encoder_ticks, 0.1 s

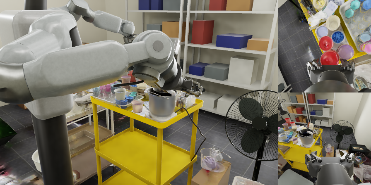R joints 42 -55 -64 124 54 -32 -52, 297 -447 274, 76 31 -57, 40 -92 3, 89. L joints 138 64 -71 -42 -34 -10 61, 695 334 139, 17 -4 -98, -95 25 -17, 89. Camera -266 -900 536, 60 73 -34, 77 -63 0
2529,1426,1314,3463,2666,1684,1453,89,3613,2777,1235,1565,1657,1937,2742,89

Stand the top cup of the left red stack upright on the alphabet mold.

2529,1426,1314,3463,2666,1684,1453,89,3613,2779,1234,1567,1656,1936,2742,59
